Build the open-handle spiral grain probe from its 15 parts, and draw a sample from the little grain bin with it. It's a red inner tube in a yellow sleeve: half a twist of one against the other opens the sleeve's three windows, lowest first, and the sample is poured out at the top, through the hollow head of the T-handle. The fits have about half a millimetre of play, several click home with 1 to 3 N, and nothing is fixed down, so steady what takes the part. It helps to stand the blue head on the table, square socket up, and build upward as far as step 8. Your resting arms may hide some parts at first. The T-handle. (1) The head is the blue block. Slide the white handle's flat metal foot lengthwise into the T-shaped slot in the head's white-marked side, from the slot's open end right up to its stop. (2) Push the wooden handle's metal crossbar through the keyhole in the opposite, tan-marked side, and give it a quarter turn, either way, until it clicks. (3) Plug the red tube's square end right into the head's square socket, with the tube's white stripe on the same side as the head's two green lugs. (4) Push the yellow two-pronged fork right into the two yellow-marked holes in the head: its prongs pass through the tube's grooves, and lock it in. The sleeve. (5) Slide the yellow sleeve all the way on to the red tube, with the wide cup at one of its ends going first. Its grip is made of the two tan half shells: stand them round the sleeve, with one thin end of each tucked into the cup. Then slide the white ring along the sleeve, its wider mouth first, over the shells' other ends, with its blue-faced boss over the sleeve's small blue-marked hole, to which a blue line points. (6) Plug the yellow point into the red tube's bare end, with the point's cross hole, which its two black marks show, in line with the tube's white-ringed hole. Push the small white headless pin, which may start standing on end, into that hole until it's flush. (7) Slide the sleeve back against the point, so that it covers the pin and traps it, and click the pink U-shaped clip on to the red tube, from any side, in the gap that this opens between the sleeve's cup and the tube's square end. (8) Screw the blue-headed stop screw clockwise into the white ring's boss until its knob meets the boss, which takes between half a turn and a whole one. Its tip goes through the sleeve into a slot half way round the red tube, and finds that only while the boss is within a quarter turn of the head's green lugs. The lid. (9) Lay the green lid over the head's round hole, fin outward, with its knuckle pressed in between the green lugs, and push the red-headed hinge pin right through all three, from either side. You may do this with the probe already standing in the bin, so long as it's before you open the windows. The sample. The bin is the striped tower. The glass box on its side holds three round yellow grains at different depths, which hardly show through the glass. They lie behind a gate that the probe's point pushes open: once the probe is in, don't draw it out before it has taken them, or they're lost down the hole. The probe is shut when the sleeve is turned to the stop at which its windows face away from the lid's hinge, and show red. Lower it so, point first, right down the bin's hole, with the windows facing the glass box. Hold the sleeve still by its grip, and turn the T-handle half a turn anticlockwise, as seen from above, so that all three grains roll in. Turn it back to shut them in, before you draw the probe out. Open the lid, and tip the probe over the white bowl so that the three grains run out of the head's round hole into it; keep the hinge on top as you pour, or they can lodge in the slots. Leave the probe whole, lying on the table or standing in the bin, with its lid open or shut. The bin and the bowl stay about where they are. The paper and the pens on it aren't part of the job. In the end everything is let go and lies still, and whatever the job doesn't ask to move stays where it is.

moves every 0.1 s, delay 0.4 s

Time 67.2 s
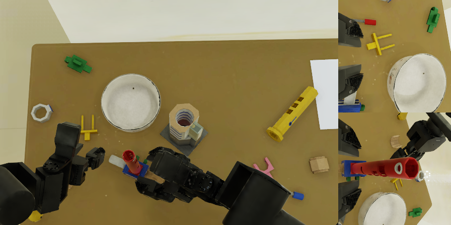C576 R492760281435571528540500591043e597714218 L456780298514585551597499475032e395697207

L494503502505486500500
L497504499504488500500
L498504498503492500500
L497502499502496500500
L498501499
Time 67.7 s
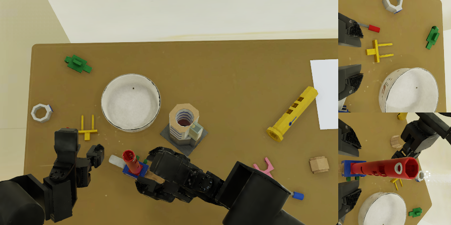C576 R492760281435571528540500591043e597714218 L453781299502581559600500496032e399701202

L498500500
L498500500
hold
hold
hold
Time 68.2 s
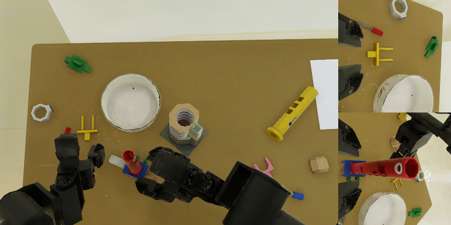C576 R492760281435571528540500591043e597714219 L453782299497578562600499506032e402704198

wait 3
R494507502 L499508507
R489513505500501501500 L498514512
R491511504 L500511510
R493510503 L501509508
R493508504 L501509508
R493507504 L501508507
R495506504501501500500 L501506506
R497503503 L502504504
R497503501 L501504504
